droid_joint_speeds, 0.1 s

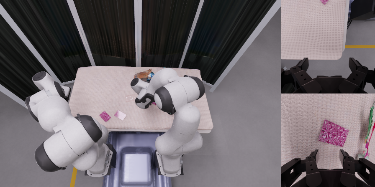R joints 9 12 14 -145 -39 136 14, 383 -149 56, -3 -44 -90, -3 -90 44, 44. L joints 38 -30 0 -157 0 127 83, 280 471 237, 0 0 -100, -100 -1 0, 85. Camera -194 -38 1204, 50 -1 -86, 0 -100 1

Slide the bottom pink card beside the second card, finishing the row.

[-0.16, 0.19, -0.22, 0.11, -0.29, 0.17, -0.07, 0.48, 0.00, 0.00, 0.00, 0.00, 0.00, 0.00, 0.00, 0.00]
